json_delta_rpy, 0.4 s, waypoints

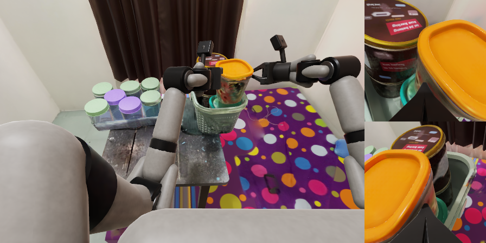R 632 -179 277, 64 63 -43, 58 -77 -27, 0. L 618 -52 268, 74 -51 -44, -43 -86 27, 0. Base. Camera 63 58 619, 70 1 -72, 1 -100 -1

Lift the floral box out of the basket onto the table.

{"right": {"position": {"x": -4.9, "y": 6.7, "z": 29.0}, "rotation": {"roll": 0.7, "pitch": -0.3, "yaw": 1.1}}, "left": {"position": {"x": -4.4, "y": -9.5, "z": 33.3}, "rotation": {"roll": -1.4, "pitch": -0.7, "yaw": -1.2}}, "base": {"forward": -0.1, "left": 0.0, "turn_left": 0.0}}
